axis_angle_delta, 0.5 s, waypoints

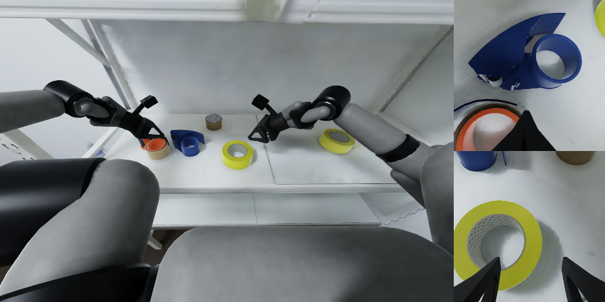R 492 -51 115, 35 61 -71, 86 -51 -1, 52. L 494 301 102, 35 -55 -76, -70 -69 18, 0. Base. Camera 65 55 445, 71 -1 -70, 0 -100 1

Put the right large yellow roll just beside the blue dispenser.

right position: 0.0 0.0 0.2; gripper: 5.3
left rotation: 0.84 -0.05 0.55 0.1
base: 0.0 0.0 0.0
